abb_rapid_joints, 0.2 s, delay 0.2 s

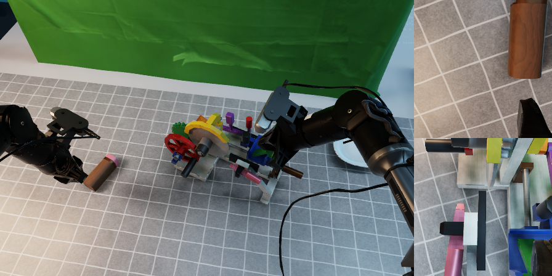R joints 11 119 -106 33 64 -67, 466 -72 139, 26 54 -80, 94 -33 8, 0. L joints 8 95 -71 -6 60 32, 349 325 100, 17 -5 -98, -37 -93 -1, 22. Camera 93 -7 661, 57 9 -82, 16 -99 0
T_ROB_R: MoveAbsJ [11.2,118.7,-106.4,33.3,64.0,-67.2], vmax, fine, tool0;
T_ROB_R: g_MoveTo 0.0;
T_ROB_L: MoveAbsJ [8.0,95.2,-71.0,-5.7,60.5,31.7], vmax, fine, tool0;
T_ROB_L: g_MoveTo 21.7;

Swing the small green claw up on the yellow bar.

T_ROB_R: MoveAbsJ [11.7,119.0,-106.6,33.1,64.3,-66.7], vmax, fine, tool0;
T_ROB_L: g_MoveTo 21.9;
